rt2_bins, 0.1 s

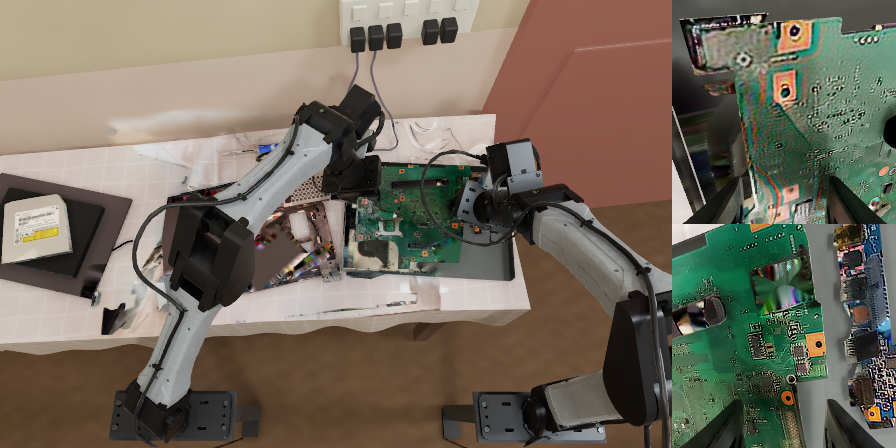R 356 -203 66, 37 24 -90, -21 -92 -33, 40. L 386 -25 57, -7 -34 -94, -9 -93 35, 40. Camera 12 7 889, 36 3 -93, 0 -100 -3

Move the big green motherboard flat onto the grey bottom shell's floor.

0 128 128 124 127 129 128 153 128 128 124 128 128 127 152
